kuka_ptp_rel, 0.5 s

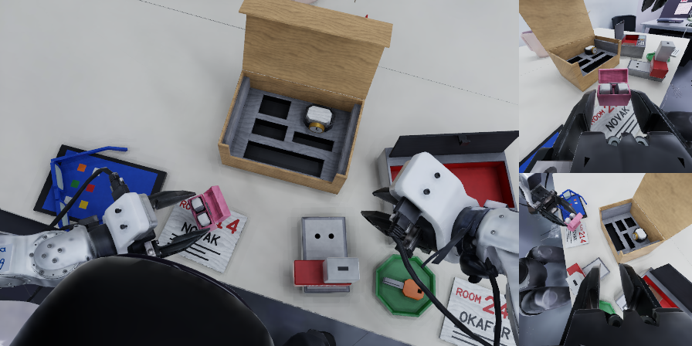R joints -41 -74 14 -19 48 46 59, 263 -117 148, 17 73 -66, 96 -28 -6, 22. L joints -36 89 -94 -29 -41 -39 20, 199 88 75, 66 -69 -29, -72 -69 -1, 46. Camera 96 -36 669, 29 10 -95, 33 -94 0

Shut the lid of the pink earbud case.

R: PTP_REL {A1 -21.14, A2 13.24, A3 15.85, A4 8.04, A5 -7.46, A6 4.36, A7 8.71}
R: GRIP(2.6)
L: PTP_REL {A1 1.07, A2 -14.09, A3 3.77, A4 -6.29, A5 9.02, A6 10.20, A7 22.95}
L: GRIP(0.0)
